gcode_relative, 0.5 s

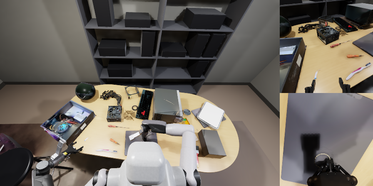R 353 -26 34, 0 1 -100, 95 30 0, 1. L 268 527 148, 72 -41 -56, -51 -86 -2, 70. Camera -67 59 1172, 67 -5 -74, -3 -100 3

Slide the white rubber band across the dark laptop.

T1 G91 G1 X28.7 Y0.5 Z-0.6 A-0.4 B0.0 C-4.3 S0.0
